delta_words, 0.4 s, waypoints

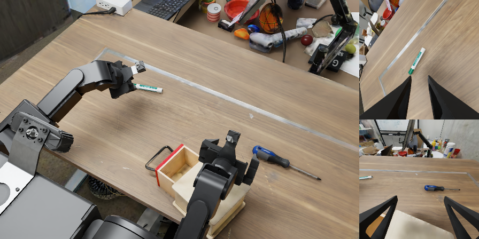R 145 818 520, 42 41 81, 89 -1 -46, 99. L -152 886 815, 42 76 49, 31 39 -87, 34. Camera 988, 0 80 60, 100 0 0

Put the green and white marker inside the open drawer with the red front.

R right 2 near 1 L right 39 down 37 away 44 tipnear 4 cw 18 tipleft 22 open 1
